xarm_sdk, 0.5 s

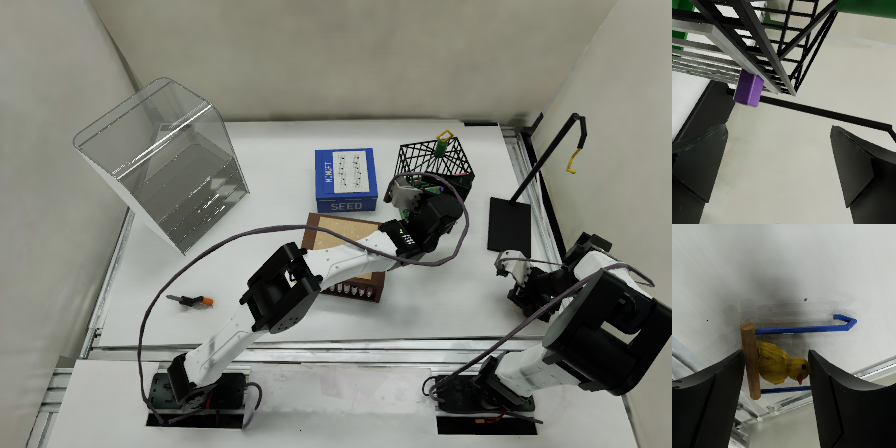R 195 -450 24, 16 20 -97, 86 -51 3, 51. L 404 -270 179, 87 -40 -28, 26 -11 96, 87. Camera -80 2 882, 50 1 -87, 1 -100 -1
right.set_servo_cartesian([194.9, -450.4, 24.2, 178.0, -15.0, 59.7])
right.set_gripper_position(497)
left.set_servo_cartesian([403.7, -270.0, 179.1, 106.5, 0.7, 65.3])
left.set_gripper_position(844)

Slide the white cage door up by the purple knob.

right.set_servo_cartesian([234.0, -440.1, 80.3, 167.0, -17.7, 69.5])
right.set_gripper_position(394)
left.set_servo_cartesian([403.8, -270.0, 179.3, 106.4, 0.8, 65.4])
